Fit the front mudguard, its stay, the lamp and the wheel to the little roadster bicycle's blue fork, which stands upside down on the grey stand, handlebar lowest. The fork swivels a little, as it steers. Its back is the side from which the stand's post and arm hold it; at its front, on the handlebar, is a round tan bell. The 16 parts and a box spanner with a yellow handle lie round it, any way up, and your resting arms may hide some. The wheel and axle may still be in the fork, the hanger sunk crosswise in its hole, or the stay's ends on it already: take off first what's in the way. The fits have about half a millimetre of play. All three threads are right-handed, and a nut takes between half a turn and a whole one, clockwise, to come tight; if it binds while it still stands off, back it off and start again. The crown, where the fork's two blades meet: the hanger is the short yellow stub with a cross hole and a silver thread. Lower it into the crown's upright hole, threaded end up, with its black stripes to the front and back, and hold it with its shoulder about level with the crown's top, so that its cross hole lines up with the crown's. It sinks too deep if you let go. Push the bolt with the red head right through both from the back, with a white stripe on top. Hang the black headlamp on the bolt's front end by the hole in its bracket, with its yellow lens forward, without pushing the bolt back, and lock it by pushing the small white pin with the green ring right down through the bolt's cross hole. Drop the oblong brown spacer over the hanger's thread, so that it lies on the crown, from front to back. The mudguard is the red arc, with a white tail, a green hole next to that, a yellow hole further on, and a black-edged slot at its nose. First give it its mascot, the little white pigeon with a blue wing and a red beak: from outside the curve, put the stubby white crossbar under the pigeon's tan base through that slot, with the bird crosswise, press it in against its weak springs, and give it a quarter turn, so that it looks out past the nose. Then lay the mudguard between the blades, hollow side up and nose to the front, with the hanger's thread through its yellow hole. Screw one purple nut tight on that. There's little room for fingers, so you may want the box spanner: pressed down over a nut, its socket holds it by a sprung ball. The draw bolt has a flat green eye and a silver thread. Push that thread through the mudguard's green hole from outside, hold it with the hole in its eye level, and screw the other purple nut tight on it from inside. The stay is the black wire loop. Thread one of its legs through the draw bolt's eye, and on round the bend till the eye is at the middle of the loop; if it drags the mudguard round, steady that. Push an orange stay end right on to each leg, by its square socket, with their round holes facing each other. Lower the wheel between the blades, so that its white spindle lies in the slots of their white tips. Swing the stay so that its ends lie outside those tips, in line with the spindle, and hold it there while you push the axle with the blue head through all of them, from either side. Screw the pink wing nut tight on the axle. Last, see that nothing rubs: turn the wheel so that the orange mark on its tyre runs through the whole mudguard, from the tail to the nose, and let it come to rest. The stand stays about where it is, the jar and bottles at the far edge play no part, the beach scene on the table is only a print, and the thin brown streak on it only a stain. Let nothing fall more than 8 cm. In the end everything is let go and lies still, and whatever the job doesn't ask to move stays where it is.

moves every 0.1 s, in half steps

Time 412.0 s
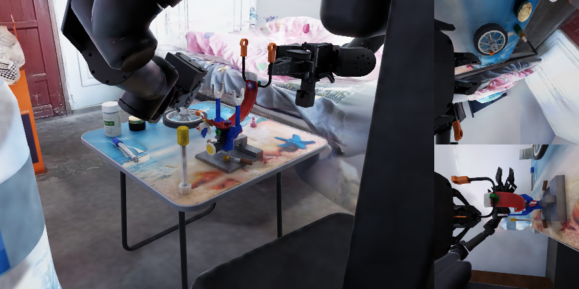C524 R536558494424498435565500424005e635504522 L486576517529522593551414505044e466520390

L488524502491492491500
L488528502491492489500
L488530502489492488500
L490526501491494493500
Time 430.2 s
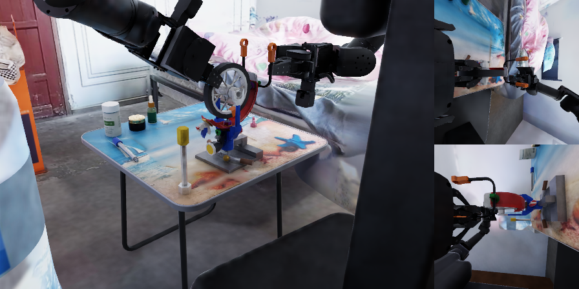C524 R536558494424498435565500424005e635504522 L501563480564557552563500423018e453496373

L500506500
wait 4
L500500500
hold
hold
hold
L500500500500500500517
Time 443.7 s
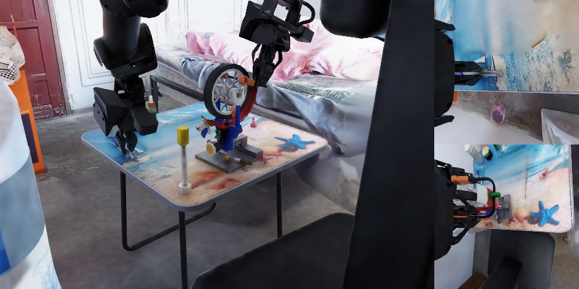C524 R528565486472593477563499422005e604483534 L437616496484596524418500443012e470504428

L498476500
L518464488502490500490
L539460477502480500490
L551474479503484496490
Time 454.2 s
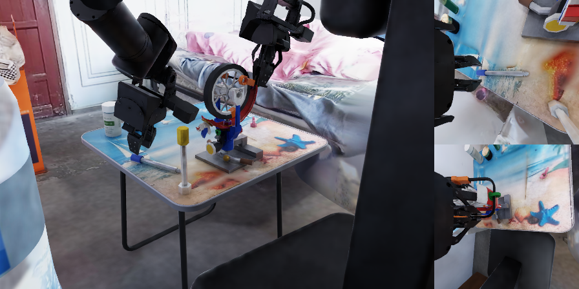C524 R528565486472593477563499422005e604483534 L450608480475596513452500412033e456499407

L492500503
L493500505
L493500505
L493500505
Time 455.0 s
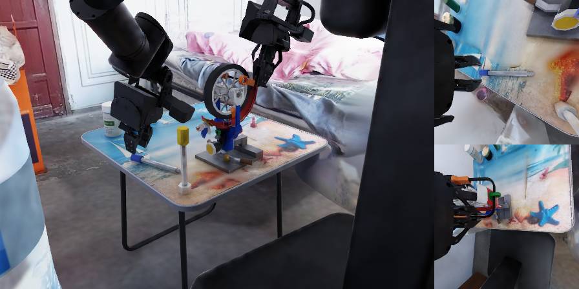C524 R528565486472593477563499422005e604483534 L447608482475596513452500412033e457499408

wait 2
L498506500
L496512499
L496516499
L498516498
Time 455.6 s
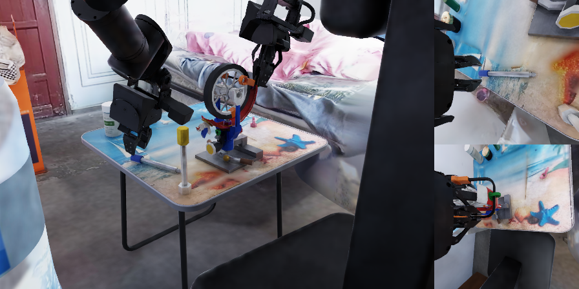C524 R528565486472593477563499422005e604483534 L446610483475596514452500412033e458500409

L499514496
L499512496
L501512496
L501512496
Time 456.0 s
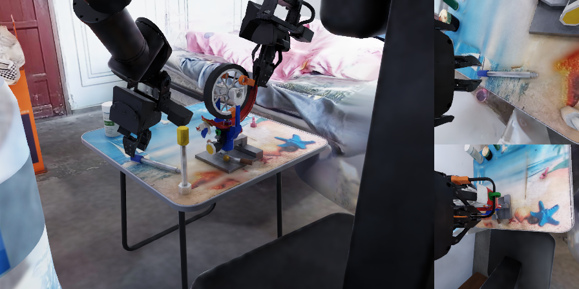C524 R528565486472593477563499422005e604483534 L446611483475596514452500412033e458501410

L499512496
L499512496
L499510496
L501512496
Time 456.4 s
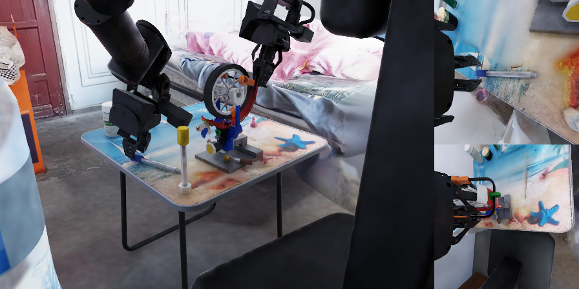C524 R528565486472593477563499422005e604483534 L446612483475596514452500412033e459502411

L500512498
L501512496
L499508496
L499510496
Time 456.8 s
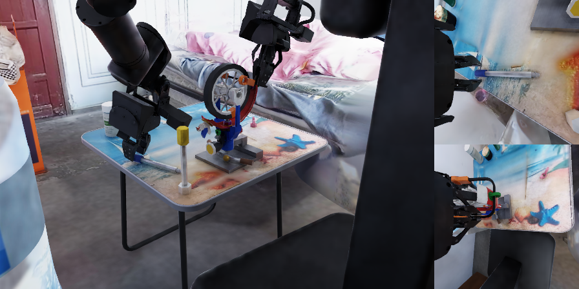C524 R528565486472593477563499422005e604483534 L445614483475596514452500412033e460503412

L500510498
L501512496
L501512496
L501508494
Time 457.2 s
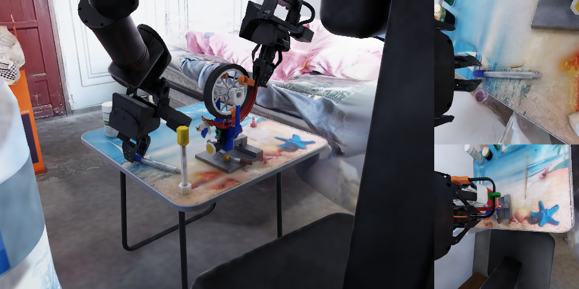C524 R528565486472593477563499422005e604483534 L445615484475596514452500412033e460503412

L501506494
L501504494500500500466
L501504496500500500466
L501504496498500500477
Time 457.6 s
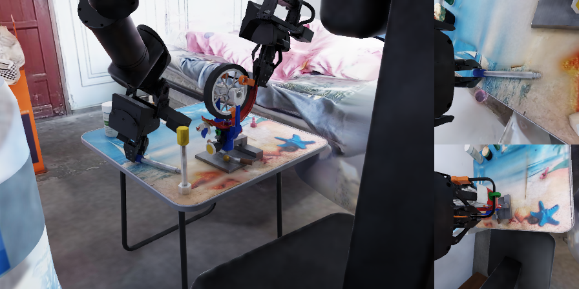C524 R528565486472593477563499422005e604483534 L445615483475596514452500412019e460503412

L503504496498500500481
L503504496500500500481
L503504496500500500481
L503504494
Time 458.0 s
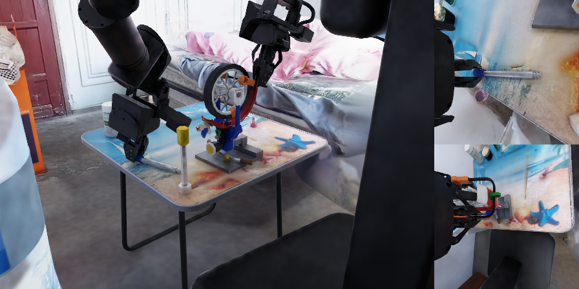C524 R528565486472593477563499422005e604483534 L445615483475596514452500412019e460503412

L503504494
L503504494
L503504496
L503504496
L503504496
L503504496
L503504496
L503492496
L503480496
L510454517504504497490
L519434539509508493490
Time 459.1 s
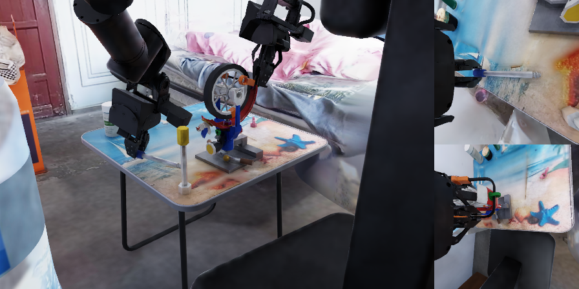C524 R528565486472593477563499422005e604483534 L447610484477596515451502413019e458501411

L532428561516512488490
L541430572518516484490
L544432577518516484490e495462522
L542430580518516484490e497462526
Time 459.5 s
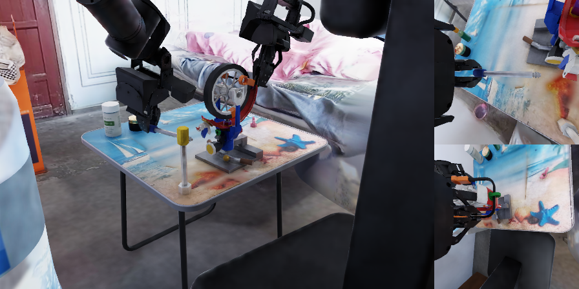C524 R528565486472593477563499422005e604483534 L454599496488596527444516419019e457495412

L542432576518518486490
L537434574518516486490
L538432576520516485490
L538430578520514485490
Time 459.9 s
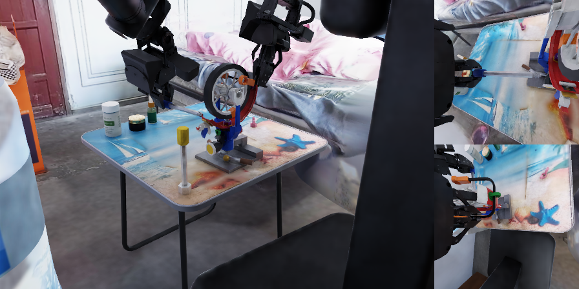C524 R528565486472593477563499422005e604483534 L465585512505591541436534431019e458489418

L536430575518514486490
L540430578518516486490e516468545
L529442567516512488490e517472541
L518454549511510491490
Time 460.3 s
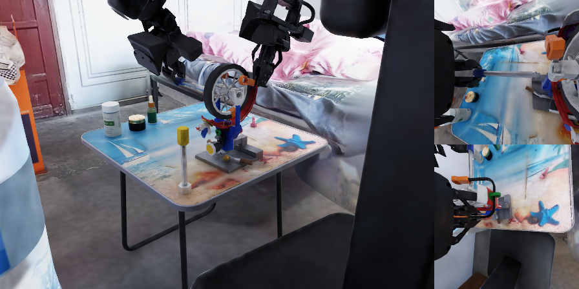C524 R528565486472593477563499422005e604483534 L473573526518585550434548442019e460485425

L505478523506504497490
L498490512
L498496502
hold
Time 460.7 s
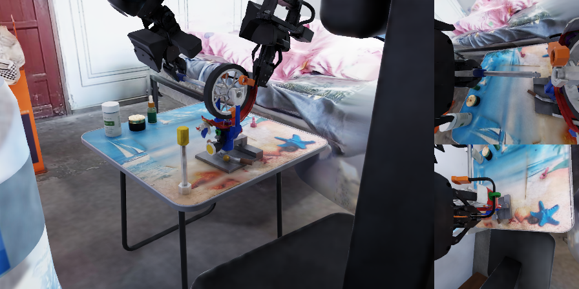C524 R528565486472593477563499422005e604483534 L474571528520584551434550444019e461485426

hold
L500498502
L500496502
L500498502
L498498502
L498496502
L498496502
L500498502
L500498502
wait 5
R498504502504498497496
R498506502509498493496
R496504499509500493496
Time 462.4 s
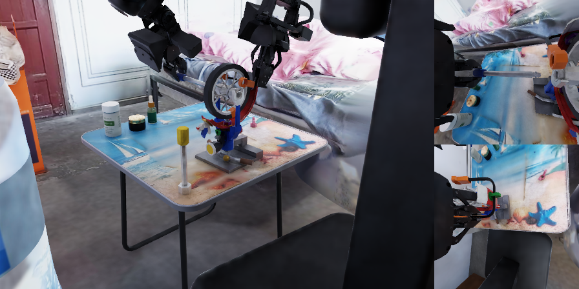C524 R528566486475595480563500423005e600484533 L474571528519584551434550444019e461485426

R496502499507500493496
R496502501505500493496
R496502501505500495496
R498502500
